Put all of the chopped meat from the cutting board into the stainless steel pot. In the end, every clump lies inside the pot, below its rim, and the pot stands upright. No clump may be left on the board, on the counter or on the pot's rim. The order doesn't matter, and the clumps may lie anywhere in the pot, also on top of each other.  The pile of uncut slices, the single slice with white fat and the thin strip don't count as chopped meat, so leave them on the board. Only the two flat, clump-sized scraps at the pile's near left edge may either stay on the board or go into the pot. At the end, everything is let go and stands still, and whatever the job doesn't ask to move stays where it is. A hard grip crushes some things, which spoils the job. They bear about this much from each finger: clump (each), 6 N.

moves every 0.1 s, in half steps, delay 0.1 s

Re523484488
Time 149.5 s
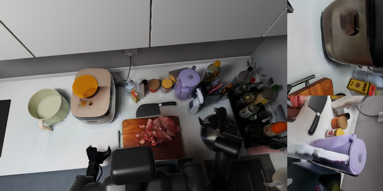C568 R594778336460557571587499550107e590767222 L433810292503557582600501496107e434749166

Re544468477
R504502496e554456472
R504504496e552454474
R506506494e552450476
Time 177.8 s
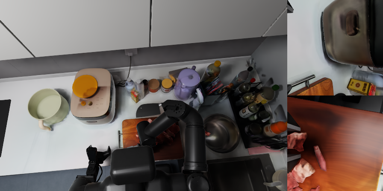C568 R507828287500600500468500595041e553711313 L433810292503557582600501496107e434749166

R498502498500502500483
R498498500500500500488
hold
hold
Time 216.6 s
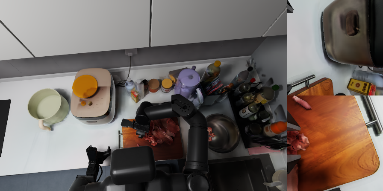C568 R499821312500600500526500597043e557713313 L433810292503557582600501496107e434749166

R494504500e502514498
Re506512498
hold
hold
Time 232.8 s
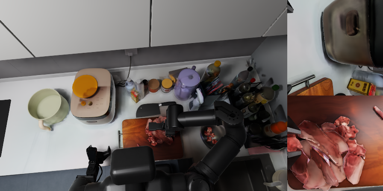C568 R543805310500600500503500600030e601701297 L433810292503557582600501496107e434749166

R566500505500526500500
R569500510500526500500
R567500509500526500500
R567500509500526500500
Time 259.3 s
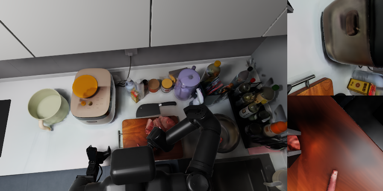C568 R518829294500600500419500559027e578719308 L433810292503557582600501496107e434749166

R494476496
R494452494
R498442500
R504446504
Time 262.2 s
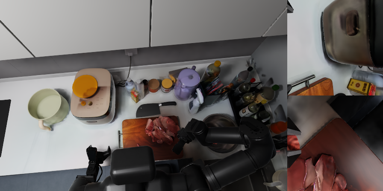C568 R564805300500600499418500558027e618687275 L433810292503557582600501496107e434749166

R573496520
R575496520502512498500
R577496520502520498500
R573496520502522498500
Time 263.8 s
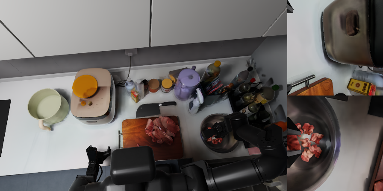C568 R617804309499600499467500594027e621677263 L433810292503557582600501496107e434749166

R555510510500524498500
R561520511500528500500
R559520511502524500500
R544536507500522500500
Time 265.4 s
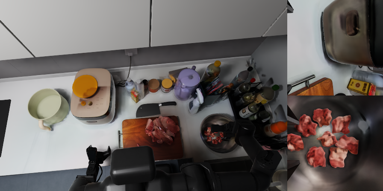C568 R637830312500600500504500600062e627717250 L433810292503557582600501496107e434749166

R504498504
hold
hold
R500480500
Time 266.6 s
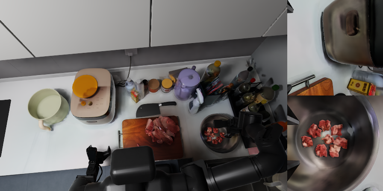C568 R633805313499600500505500600063e621680265 L433810292503557582600501496107e434749166

hold
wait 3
R472500498
R444500494500498498500
R426500494500494500500
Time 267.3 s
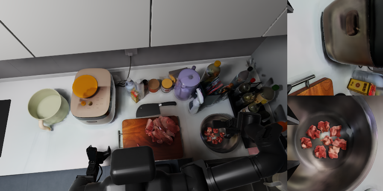C568 R630805312500600500505500600063e620679265 L433810292503557582600501496107e434749166

R426500496500492502500
R426502494500492502500
R426502494498492500500
R426500494498492500500
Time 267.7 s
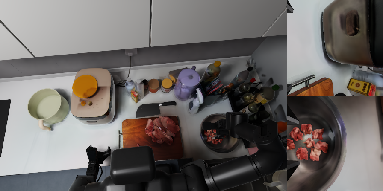C568 R616805311501600500501500600063e618676268 L433810292503557582600501496107e434749166

R426500494500492502500
R426502492500490502475
R426502494500490502475
R426502494500492502483
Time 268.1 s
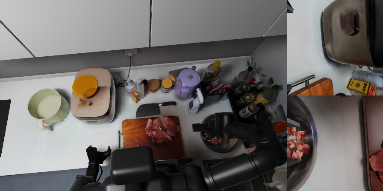C568 R601806310500600500495500600049e617675271 L433810292503557582600501496107e434749166

R426502494500492500500
R424502492500490500500
R423502490500490502500
R424502492500490502500
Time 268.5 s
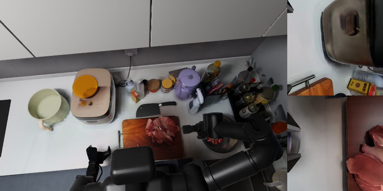C568 R587806308501600500490500599039e615677275 L433810292503557582600501496107e434749166

R426504492500490502500
R426504492498492502500
R427502490498492502500
R426502492500490500500
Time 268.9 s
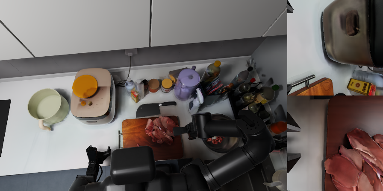C568 R573806307500600500484500599039e612680281 L433810292503557582600501496107e434749166

R427504490500492500500
R425504490500494502500
R425504490498494502500
R425502490
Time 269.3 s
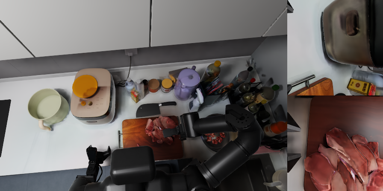C568 R559806306500600500481500598039e605684290 L433810292503557582600501496107e434749166

R426502492
R426502494
R426504494
R426506494
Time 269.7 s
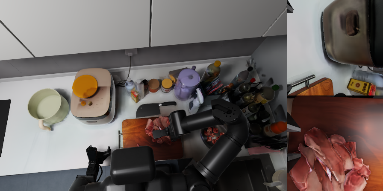C568 R544807304500600500480500598039e595688299 L433810292503557582600501496107e434749166

R426506494
R428510494
R428516494
R432524493
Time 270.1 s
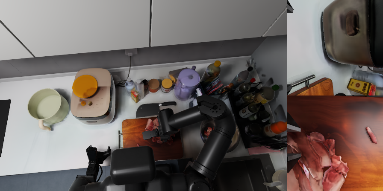C568 R530808303500600500479500598039e583693307 L433810292503557582600501496107e434749166

R432530493
R442534493
R452532494
R464528495
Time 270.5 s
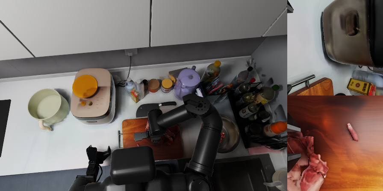C568 R518814302500600500479500598039e572699311 L433810292503557582600501496107e434749166

R478516496
R484514497
R482514499
R482516499
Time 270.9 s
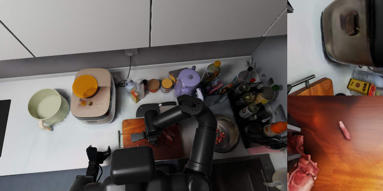C568 R514818302500600500479500598039e567703312 L433810292503557582600501496107e434749166

R484514499
R488510499
R488508499
R488508499
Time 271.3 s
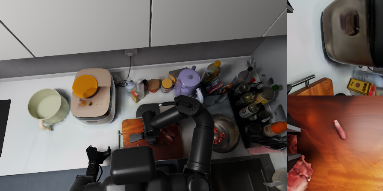C568 R512820301500600500479500598039e564706313 L433810292503557582600501496107e434749166

R490508499
R490506499e502520498
R490506499e502520498
R494504498
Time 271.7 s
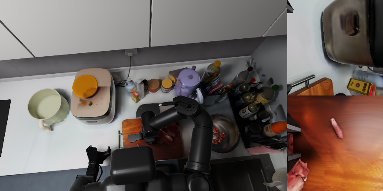C568 R510822301500600500478500598039e563708313 L433810292503557582600501496107e434749166

hold
hold
hold
R500504502
R502508502
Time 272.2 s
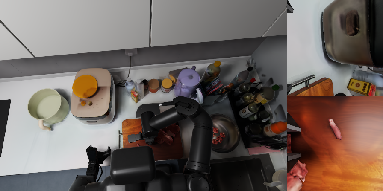C568 R510822301500600500479500598039e563709313 L433810292503557582600501496107e434749166

R502510500
R502512498
R502512498
R502510498
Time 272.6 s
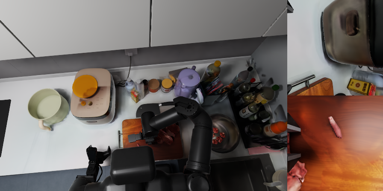C568 R510824302500600500479500598039e563710313 L433810292503557582600501496107e434749166

R502508498
R500510498e506518496
R500512498e506522496
R498512496
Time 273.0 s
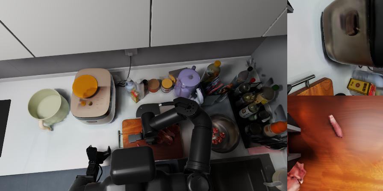C568 R510826302500600500478500598039e564712312 L433810292503557582600501496107e434749166

R500510498
R500508498
R500510498
R500512498
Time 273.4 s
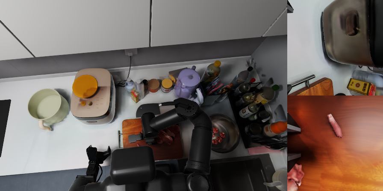C568 R510827302500600500479500598039e564714312 L433810292503557582600501496107e434749166

R500512498
R500508496
R500504500
R500502504e506510496
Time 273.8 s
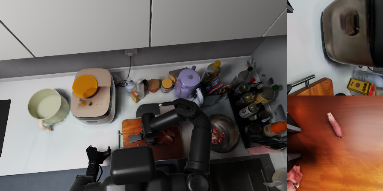C568 R510829302500600500479500598039e564715312 L433810292503557582600501496107e434749166

R502502506e508510497
R502500504
R502500506
R501500510
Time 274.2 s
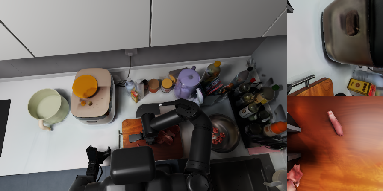C568 R510829302500600500479500598039e565716312 L433810292503557582600501496107e434749166

R501500510
R501500508
R502500506
R502500504
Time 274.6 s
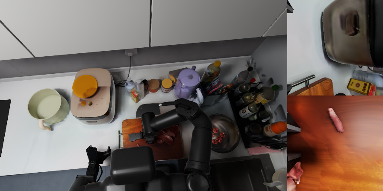C568 R510829304500600499479500598039e565716312 L433810292503557582600501496107e434749166

hold
hold
R497474510500496500510
R491448515500492500510
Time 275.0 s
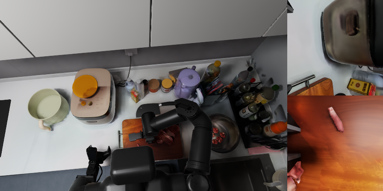C568 R510828304500600499478501598040e564715312 L433810292503557582600501496107e434749166

R484458531502484500507
R481482535502482500500
R486496529502484500500
R493498515502492500500
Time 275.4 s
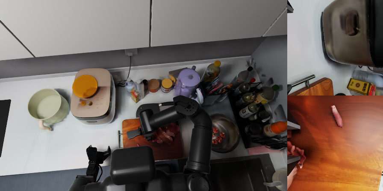C568 R507822309500600500468500595047e563709313 L433810292503557582600501496107e434749166

R495500512500494500500
R493500511500492500500e498506500
R493500513500494500500e500508500
R493502508498496500500
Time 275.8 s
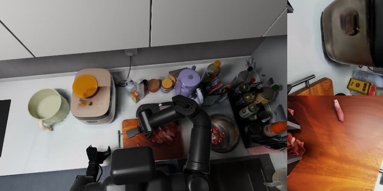C568 R506822313500600500463500593047e561707313 L433810292503557582600501496107e434749166

R493500509
R493500508500496500500
R493500508500494500500
R495500508
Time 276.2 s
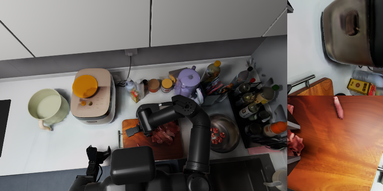C568 R505822315500600500461500592047e561708313 L433810292503557582600501496107e434749166

R498500506e506510498
Re508512499
R498502494
R498500494
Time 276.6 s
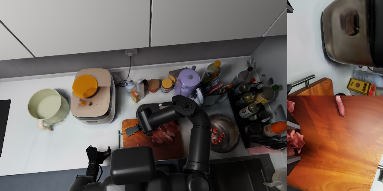C568 R505822316500600500460500591047e561708313 L433810292503557582600501496107e434749166

hold
hold
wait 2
R500504502502496500500
R500508502500494500500
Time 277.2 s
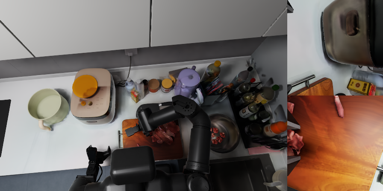C568 R504822316500600500459500591047e561709313 L433810292503557582600501496107e434749166

R500512498498494500500
R502510502500494500500
R502510500
R502510500500496498500e504514498
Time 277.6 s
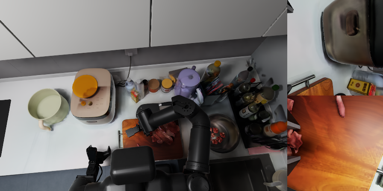C568 R504824316499600500456500590047e561709313 L433810292503557582600501496107e434749166

R500510500e504518498
R500510496
R500510498
R500512500
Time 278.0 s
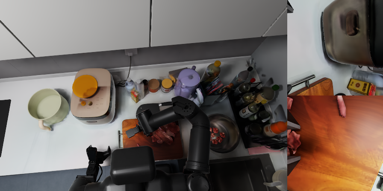C568 R504826316500600500454500589047e561712313 L433810292503557582600501496107e434749166

R500512500
R500508500
R500508500
R500510500e506518496
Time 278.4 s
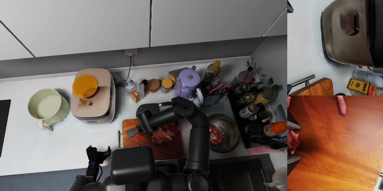C568 R504827316500600500454500589047e561713313 L433810292503557582600501496107e434749166

R500512498e508520497
R500508494
hold
hold
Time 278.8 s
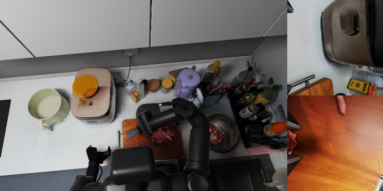C568 R504829316500600500454500589047e561715312 L433810292503557582600501496107e434749166

hold
R502500502500500500484
R502500502500500500484
R500500500500500500489
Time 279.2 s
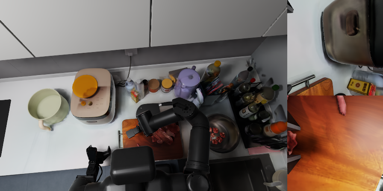C568 R504829316500600500454500589039e561715312 L433810292503557582600501496107e434749166

hold
hold
hold
hold
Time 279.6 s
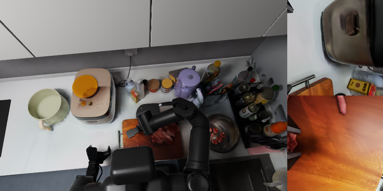C568 R505829316500600500454500589033e562715312 L433810292503557582600501496107e434749166

R500492500
R500484500
R502458500
R504438500
R518420503
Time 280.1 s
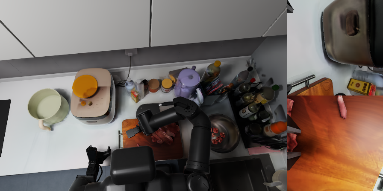C568 R505824315500600500454500589033e563712312 L433810292503557582600501496107e434749166

R534412503
R524444506
R506480506
Re508506499
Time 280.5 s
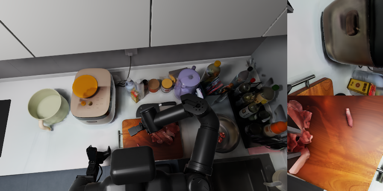C568 R509811316500600500454500589033e570703312 L433810292503557582600501496107e434749166

Re506508498
hold
hold
hold
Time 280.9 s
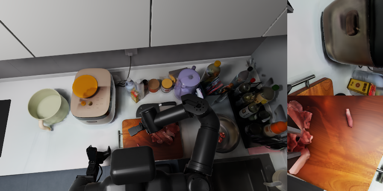C568 R509811316500600500454500589033e571703312 L433810292503557582600501496107e434749166

hold
R528490498500504500500
R559480495498508500500
R568476497500512500500
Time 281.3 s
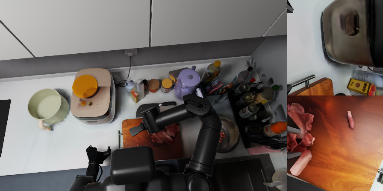C568 R513810315500600500455500589033e574702311 L433810292503557582600501496107e434749166

R568480497500514500500
R572484498500518500500
R572488498500520498500
R571492496500520498500
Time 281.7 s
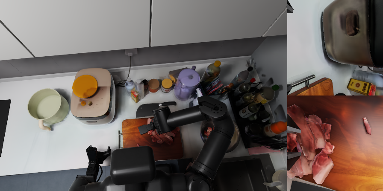C568 R527806314500600499466500594033e588699305 L433810292503557582600501496107e434749166

R573496496502522500500
R573496496500522500500
R573498494500524500500
R573498494500526500500
